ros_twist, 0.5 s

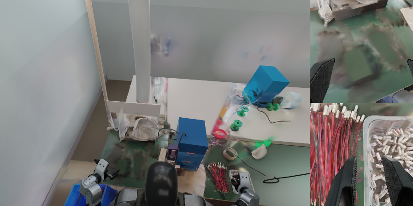R 190 -460 60, 68 1 -74, 1 -100 -1, 27. L 163 269 188, 73 -36 -59, -41 -91 5, 82. Camera -101 33 1047, 66 4 -75, 9 -100 3

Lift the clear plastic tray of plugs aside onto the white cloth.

right_twist: {linear: {x: 0.004, y: 0.000, z: -0.056}, angular: {x: 0.00, y: 0.00, z: 0.01}}
right_gripper: {position: 0.026}
left_twist: {linear: {x: 0.000, y: 0.000, z: 0.000}, angular: {x: 0.00, y: 0.00, z: 0.00}}
left_gripper: {position: 0.082}
